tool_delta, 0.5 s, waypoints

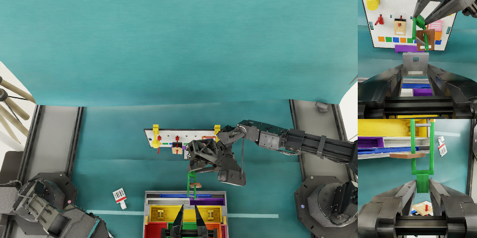R 27 832 225, -58 76 -30, -80 -60 5, 15. L 12 863 117, 3 20 98, 100 -8 -2, 30. Camera 1031, -2 91 42, 100 2 0

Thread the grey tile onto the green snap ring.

R503504499499500499485 L504513491498500498489
